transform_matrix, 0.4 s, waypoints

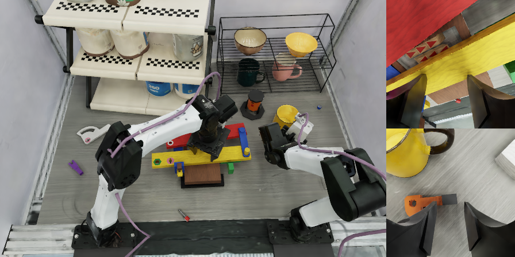R 290 -322 36, 58 -60 -56, -72 -70 1, 38. L 242 -16 103, 17 -9 -98, -45 -89 0, 57. Camera -193 21 953, 53 0 -85, -2 -100 -1
right matrix: 0.391 -0.717 0.577 0.290 -0.396 -0.697 -0.598 -0.322 0.831 0.006 -0.557 0.036; gripper: 0.038
left matrix: 0.876 -0.452 0.167 0.242 -0.444 -0.892 -0.088 -0.016 0.189 0.003 -0.982 0.103; gripper: 0.057

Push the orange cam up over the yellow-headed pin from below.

right matrix: 0.700 -0.534 0.474 0.259 -0.292 -0.820 -0.492 -0.313 0.652 0.206 -0.730 0.055; gripper: 0.045
left matrix: 0.879 -0.453 0.150 0.240 -0.444 -0.892 -0.088 -0.018 0.173 0.011 -0.985 0.095; gripper: 0.056
